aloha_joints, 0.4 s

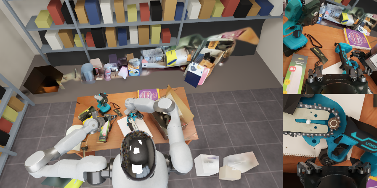R joints 19 91 -93 63 12 -33 -63, 539 -27 25, 13 -23 -97, 87 49 0, 96. L joints 32 -9 27 -121 -118 21 -26, 476 202 177, 58 -40 -71, -10 -90 42, 63. Camera -140 -8 1393, 56 -3 -83, -8 -100 -1
[0.560, -0.159, 0.471, -2.107, -2.066, 0.359, -0.462, 0.62, 0.326, 1.580, -1.617, 1.095, 0.215, -0.584, -1.106, 0.95]

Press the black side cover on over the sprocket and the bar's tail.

[0.560, -0.159, 0.471, -2.107, -2.066, 0.359, -0.462, 0.62, 0.297, 1.572, -1.590, 1.079, 0.164, -0.574, -1.121, 0.59]
